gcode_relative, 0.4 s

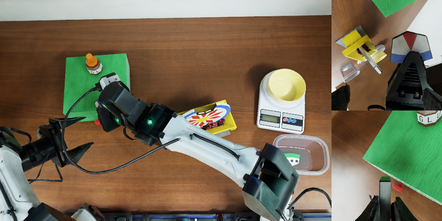R 305 220 197, 42 63 -66, 55 -75 -37, 9. L 232 264 212, 54 -71 -46, 77 20 60, 75. Camera 28 40 906, 35 1 -94, -1 -100 -1

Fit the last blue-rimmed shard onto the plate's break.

T1 G91 G1 X1.4 Y-87.1 Z14.6 A-22.2 B-2.9 C17.2 S1.2
T2 G91 G1 X-11.9 Y-3.7 Z-65.8 A24.3 B2.0 C-21.3 S75.4
